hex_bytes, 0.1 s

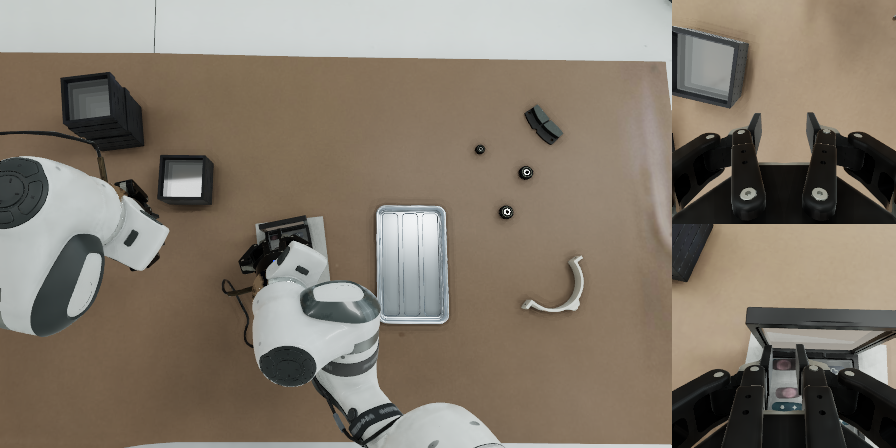R -98 837 101, -16 80 58, 97 2 24, 21. L -290 736 100, -1 100 3, 23 3 -97, 44. Camera 886, 3 99 15, 100 -3 0

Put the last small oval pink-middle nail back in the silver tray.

7EE8417DD8287E67CAFFF8008008008008008007F8
